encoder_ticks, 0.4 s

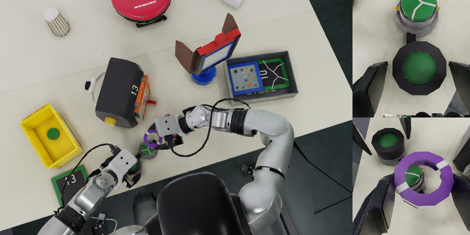R joints -67 -49 80 -1 54 7 30, 244 39 73, -2 85 -52, 100 2 -1, 54. L joints -18 79 -39 -38 -51 41 -10, 192 129 36, 27 -48 -84, -87 -50 1, 69. Camera 81 20 955, 23 -7 -97, -28 -96 0
1290,1489,2963,2032,2660,2128,2386,54,1843,2950,1610,1614,1471,2515,1938,69

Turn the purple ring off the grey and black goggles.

1342,1430,2957,2156,2630,1977,2530,13,1842,2955,1614,1610,1464,2517,1938,70
